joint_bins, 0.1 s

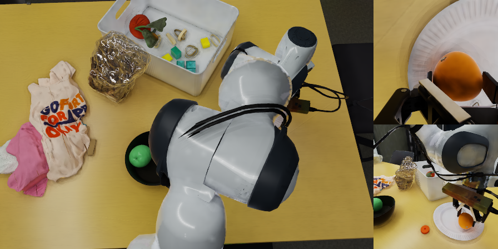R joints -21 16 -16 -124 8 139 -24, 451 -333 42, 0 0 -100, 32 95 0, 67. Camera -2 -5 1014, 40 -5 -92, -14 -99 0

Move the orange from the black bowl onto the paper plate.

128 127 128 127 128 128 130 235
